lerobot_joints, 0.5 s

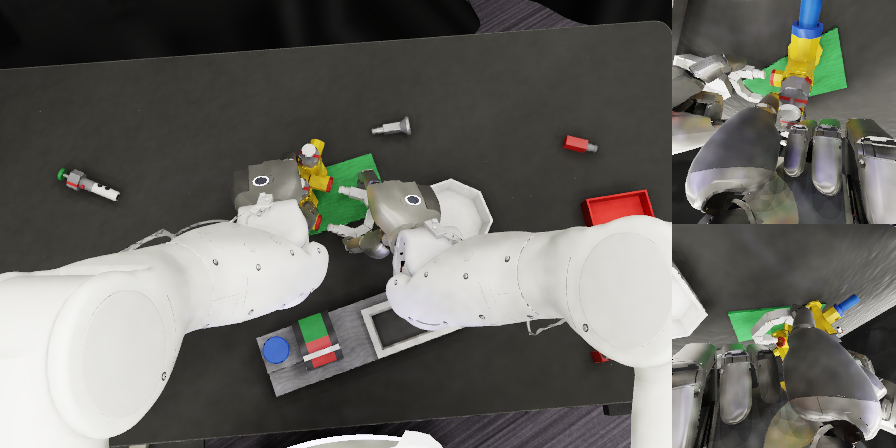R joints 105 -7 -68 93 -26 -49 -24, 478 -54 45, 12 32 -94, -93 37 0, 71, tips -57 -57 203, -57 -143 200, -28 -76 99, -8 -78 92, 10 -84 81. L joints 107 4 -64 82 -15 -34 -33, 515 32 71, 10 -16 -98, 91 41 2, 29, tips -44 81 199, -43 121 200, -19 77 101, 2 79 94, 19 86 84. Camera 241 7 956, 25 -2 -97, -10 -100 0
{"right_j1.pos": 105.4, "right_j2.pos": -7.0, "right_j3.pos": -67.6, "right_j4.pos": 92.7, "right_j5.pos": -25.8, "right_j6.pos": -49.1, "right_j7.pos": -24.2, "right_grip.pos": 75, "right_thumb_x.pos": -57.4, "right_thumb_y.pos": -57.5, "right_thumb_z.pos": 202.5, "right_index_x.pos": -57.1, "right_index_y.pos": -142.7, "right_index_z.pos": 199.6, "right_middle_x.pos": -27.8, "right_middle_y.pos": -76.2, "right_middle_z.pos": 99.2, "right_ring_x.pos": -7.8, "right_ring_y.pos": -78.0, "right_ring_z.pos": 92.4, "right_little_x.pos": 10.2, "right_little_y.pos": -84.1, "right_little_z.pos": 81.3, "left_j1.pos": 106.9, "left_j2.pos": 4.1, "left_j3.pos": -64.0, "left_j4.pos": 82.1, "left_j5.pos": -15.5, "left_j6.pos": -33.8, "left_j7.pos": -33.4, "left_grip.pos": 31, "left_thumb_x.pos": -43.7, "left_thumb_y.pos": 80.8, "left_thumb_z.pos": 198.8, "left_index_x.pos": -43.1, "left_index_y.pos": 121.1, "left_index_z.pos": 200.0, "left_middle_x.pos": -18.6, "left_middle_y.pos": 77.5, "left_middle_z.pos": 101.1, "left_ring_x.pos": 1.5, "left_ring_y.pos": 79.4, "left_ring_z.pos": 94.4, "left_little_x.pos": 19.5, "left_little_y.pos": 85.8, "left_little_z.pos": 83.7}

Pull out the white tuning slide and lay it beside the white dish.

{"right_j1.pos": 110.9, "right_j2.pos": -8.1, "right_j3.pos": -67.2, "right_j4.pos": 97.2, "right_j5.pos": -25.4, "right_j6.pos": -48.0, "right_j7.pos": -25.0, "right_grip.pos": 29, "right_thumb_x.pos": -57.4, "right_thumb_y.pos": -57.5, "right_thumb_z.pos": 202.5, "right_index_x.pos": -57.1, "right_index_y.pos": -142.6, "right_index_z.pos": 199.6, "right_middle_x.pos": -27.8, "right_middle_y.pos": -76.2, "right_middle_z.pos": 99.2, "right_ring_x.pos": -7.8, "right_ring_y.pos": -78.0, "right_ring_z.pos": 92.4, "right_little_x.pos": 10.2, "right_little_y.pos": -84.1, "right_little_z.pos": 81.3, "left_j1.pos": 106.9, "left_j2.pos": 4.1, "left_j3.pos": -64.0, "left_j4.pos": 82.1, "left_j5.pos": -15.5, "left_j6.pos": -33.8, "left_j7.pos": -33.4, "left_grip.pos": 0, "left_thumb_x.pos": -43.8, "left_thumb_y.pos": 80.6, "left_thumb_z.pos": 198.9, "left_index_x.pos": -43.1, "left_index_y.pos": 121.0, "left_index_z.pos": 200.0, "left_middle_x.pos": -18.6, "left_middle_y.pos": 77.5, "left_middle_z.pos": 101.1, "left_ring_x.pos": 1.5, "left_ring_y.pos": 79.4, "left_ring_z.pos": 94.4, "left_little_x.pos": 19.5, "left_little_y.pos": 85.8, "left_little_z.pos": 83.6}
